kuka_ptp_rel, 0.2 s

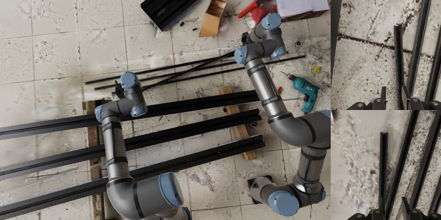R joints -87 -145 -47 -78 90 80, 842 -420 79, 1 -1 -100, -98 -21 -1, 27. L joints -86 -128 -78 -64 90 -93, 724 256 76, 1 0 -100, 99 13 1, 27. Camera 487 147 1198, 9 -2 -100, -23 -97 0

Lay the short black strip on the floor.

R: PTP_REL {A1 -0.08, A2 -0.54, A3 0.73, A4 -0.30, A5 0.15, A6 0.34}
R: GRIP(26.1)
L: PTP_REL {A1 -0.15, A2 -0.28, A3 0.13, A4 0.18, A5 0.23, A6 -0.59}
